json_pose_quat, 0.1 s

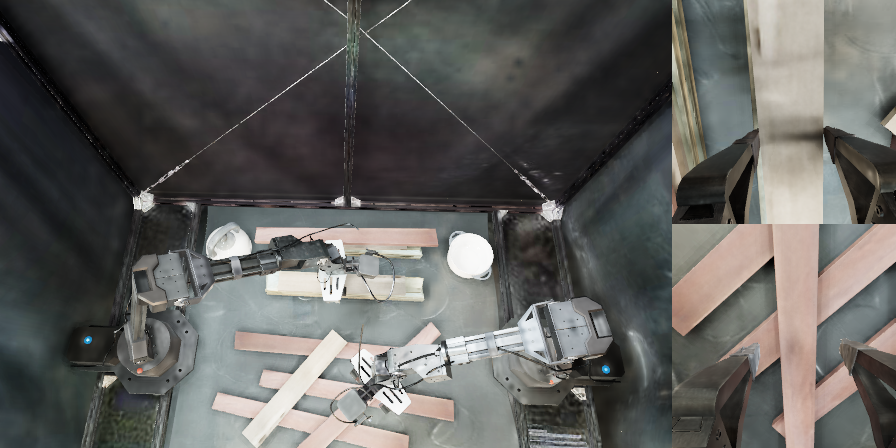R -89 -63 89, -18 18 -97, 73 68 -1, 62. L 172 12 80, -1 -23 -97, -100 1 1, 50. Camera -190 11 1251, 41 1 -91, 3 -100 0
{"right": {"position": [-0.089, -0.063, 0.089], "rotation": [0.120, -0.398, -0.908, -0.048], "gripper": 0.062}, "left": {"position": [0.172, 0.012, 0.080], "rotation": [0.084, 0.700, -0.705, 0.079], "gripper": 0.050}}

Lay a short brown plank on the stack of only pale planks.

{"right": {"position": [-0.092, -0.061, 0.088], "rotation": [0.121, -0.393, -0.910, -0.048], "gripper": 0.063}, "left": {"position": [0.177, 0.008, 0.088], "rotation": [0.089, 0.701, -0.702, 0.091], "gripper": 0.037}}
